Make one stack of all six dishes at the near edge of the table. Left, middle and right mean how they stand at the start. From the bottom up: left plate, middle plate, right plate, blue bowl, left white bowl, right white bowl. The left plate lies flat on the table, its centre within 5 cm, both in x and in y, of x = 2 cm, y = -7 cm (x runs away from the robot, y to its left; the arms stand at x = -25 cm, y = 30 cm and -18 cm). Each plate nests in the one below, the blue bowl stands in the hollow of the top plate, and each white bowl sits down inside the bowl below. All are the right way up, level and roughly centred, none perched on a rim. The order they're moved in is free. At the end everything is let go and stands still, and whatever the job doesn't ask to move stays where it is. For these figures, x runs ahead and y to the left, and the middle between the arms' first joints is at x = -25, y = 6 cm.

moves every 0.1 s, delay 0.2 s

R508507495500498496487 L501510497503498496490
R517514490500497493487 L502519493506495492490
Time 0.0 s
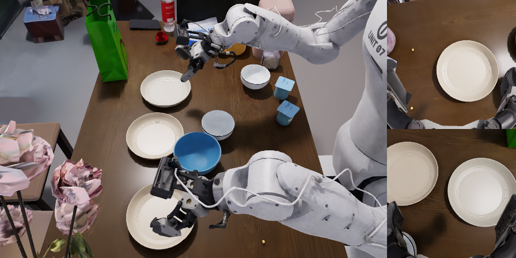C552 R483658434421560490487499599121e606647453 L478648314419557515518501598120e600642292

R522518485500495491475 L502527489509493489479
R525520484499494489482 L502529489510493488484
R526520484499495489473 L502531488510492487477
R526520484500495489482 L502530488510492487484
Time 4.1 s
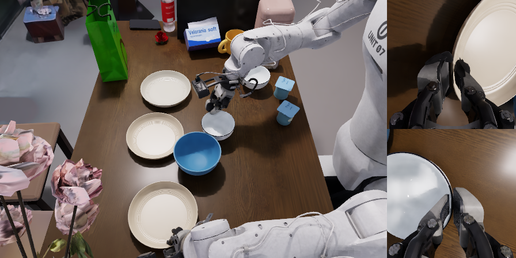C552 R513692415459588475469512594004e608641467 L481698305459587528470459586003e585637295

R497488501e494493508 L498470499e500497488
R498490501e493492509 L498475499e499496487
R497492501 L498482499
R498487501 L498478500
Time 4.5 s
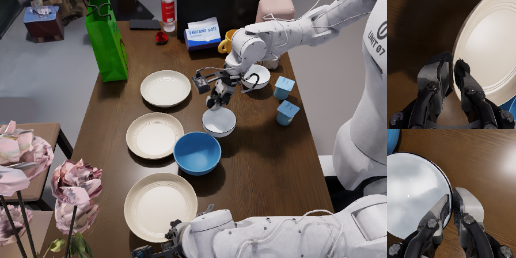C552 R513687415459588475469513594004e607640468 L481686305459587528470458586003e585636293

R499482501 L498470500
R497485501 L497478499
R497492500e495495505 L497491499e499497492
R499497500e496496505 Le500498493
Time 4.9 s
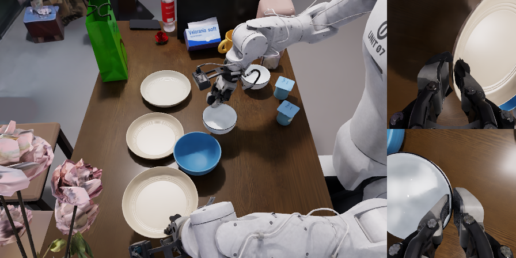C552 R513683415459588475468512594004e606638470 L481677305459587528471459586003e584635290

R498497501 L500499498
R498497500
R498497500
R498498500
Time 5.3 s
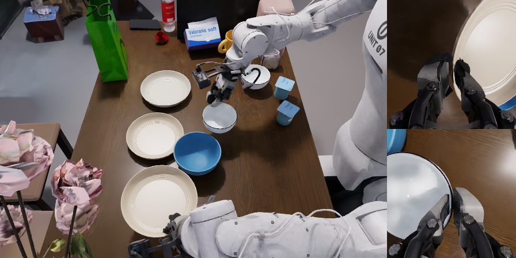C552 R513682415459588475469512594004e605637471 L481676305459587528471459586003e584634289

hold
hold
hold
hold
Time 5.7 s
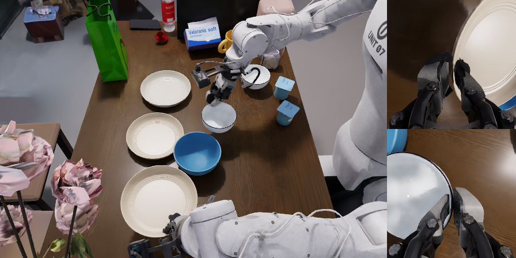C552 R513682415459588475468512594004e604637472 L481676305458587527471459586003e585634289

R497491506500496500497 L506500509500503500498
R494482512500493500497 L513500518500507500498
R489475521501490500497 L519501526500509500498
R488474523501488500497e486476520 L521501529500509500498e512503490
R484478528501486501497e485473522 L521501531500510500498e511501487
R483483531501484501497 L521503526499510500498
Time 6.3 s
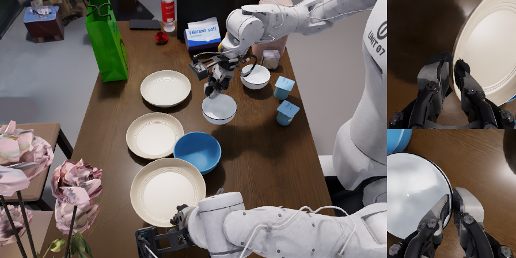C552 R511675419463588469456513589004e602633475 L486675313461586532479458588003e587636288

R483492533501484500497 L522502529500510500498
R482499533500483500497 L522501530500510499498
R485513529500487500497e486484506 L522501531500510500498e504497488
R488524523501490500497e489488503 L521501530500510500498e503495484
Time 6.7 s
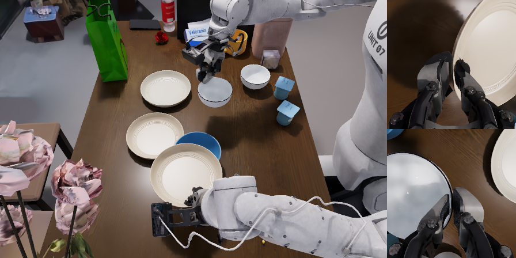C552 R505669430471587461435512575004e596625481 L494676324465587536491459591003e591637285

R496533513501494499497 L522503526498511500498
R498535505 L521501528499510500498
R501537500 L522500529500510500498
R503538500 L522500530500510500498e498495491
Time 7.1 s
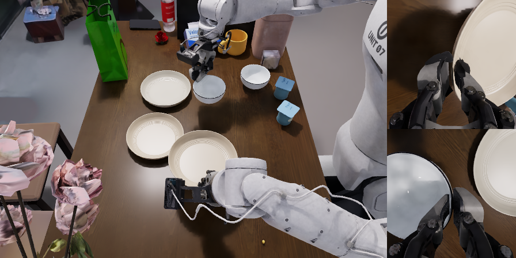C552 R500678438475587458426511566004e592622481 L503676336471587541504459591003e593636282

R503530499 L522501530500510500498e495492489
R503522499 L520501527499510500498
R502512499500499499519 L520500529500510500498
R502505499500499499519 L521499530500511500498
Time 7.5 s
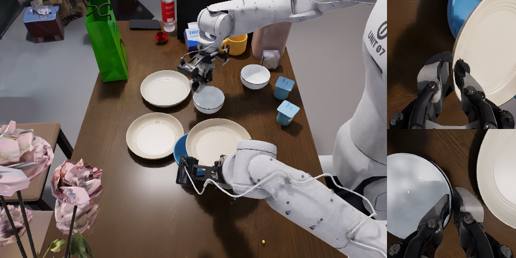C552 R501691439476587458426512566004e592625478 L512676348477587544517459589003e593635280

R501502499500500500513 L521499530500511500498e491494497
R501502500 L521499530500510500498e489492496
R500489501 L520500527499510501498
R499477502 L520500529500510501498
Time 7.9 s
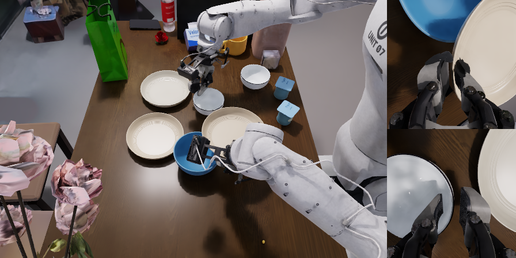C552 R501692438476587457426512566021e592625478 L521676360484586548529458586003e591635281

R492472499499507500500 L520502530500510500498
R489475496497515499500 L521505529500510500498e488495505
R490484491496517499500 L517515525500508500498e490496503
R490491490496518499500 L513524517499507500498
